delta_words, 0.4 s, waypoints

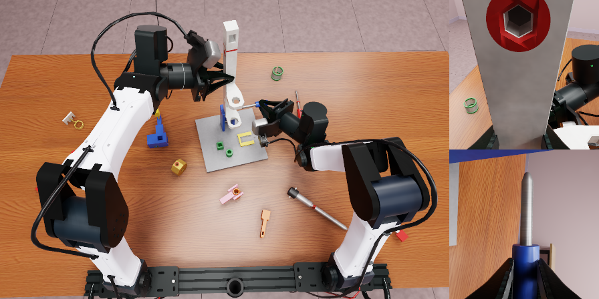R 119 685 423, -64 24 73, -7 -96 26, 17. L 10 509 397, 93 26 24, 25 -1 -97, 24. Camera 795, 1 93 38, 100 -1 0

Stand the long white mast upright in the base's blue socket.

R tipaway 0 close 17 L left 2 down 40 away 4 tipnear 3 ccw 1 tipleft 2 close 24
